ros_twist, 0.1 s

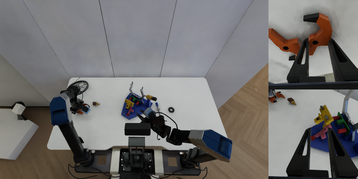R 218 -15 193, 70 66 -26, 69 -73 0, 27. L 315 439 16, 6 17 -98, -92 40 1, 32. Camera -139 4 951, 57 2 -82, 2 -100 -1

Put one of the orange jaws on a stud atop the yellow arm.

right_twist: {linear: {x: 0.000, y: 0.000, z: 0.000}, angular: {x: 0.00, y: 0.00, z: 0.00}}
right_gripper: {position: 0.027}
left_twist: {linear: {x: 0.003, y: 0.007, z: 0.052}, angular: {x: 0.01, y: -0.03, z: 0.00}}
left_gripper: {position: 0.000}
